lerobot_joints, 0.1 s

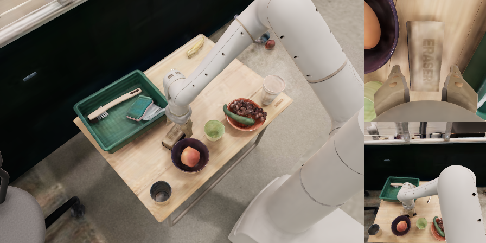R joints 10 51 48 92 -43 58 -26, 524 86 39, 1 1 -100, 99 16 1, 91. Camera 125 509 1088, 34 -38 -86, -74 -68 0
{"j1.pos": 9.5, "j2.pos": 51.2, "j3.pos": 47.9, "j4.pos": 91.7, "j5.pos": -42.7, "j6.pos": 57.7, "j7.pos": -25.6, "grip.pos": 65}

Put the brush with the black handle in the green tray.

{"j1.pos": 9.7, "j2.pos": 52.1, "j3.pos": 47.6, "j4.pos": 91.6, "j5.pos": -43.3, "j6.pos": 57.3, "j7.pos": -25.3, "grip.pos": 65}
